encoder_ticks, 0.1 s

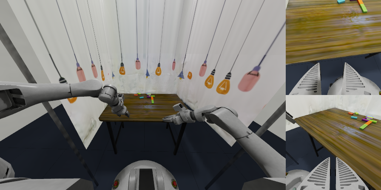R joints -69 -44 0 -124 25 -61 36, 409 -162 81, 55 53 -65, 69 -72 0, 14. L joints -17 65 97 -120 -133 32 58, 423 180 103, 48 -7 -88, -14 -99 0, 70. Base. Camera -122 25 584, 89 0 -46, 0 -100 0
1258,1544,2048,637,2338,1359,2458,14,1849,2790,3155,685,534,2413,2713,70,0,0,2048

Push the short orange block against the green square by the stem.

1258,1544,2048,637,2337,1359,2458,16,1849,2790,3155,685,534,2413,2714,72,10,-2,2048
